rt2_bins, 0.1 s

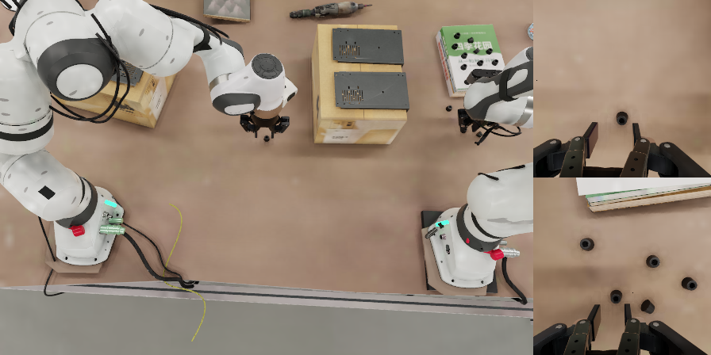R 319 -573 43, -1 0 -100, 3 -100 0, 32. L 262 45 46, -1 0 -100, 2 -100 0, 45. Camera -278 22 1205, 33 1 -94, 5 -100 1

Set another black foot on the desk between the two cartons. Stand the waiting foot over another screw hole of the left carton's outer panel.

0 128 128 128 128 128 128 159 128 128 127 128 128 128 127
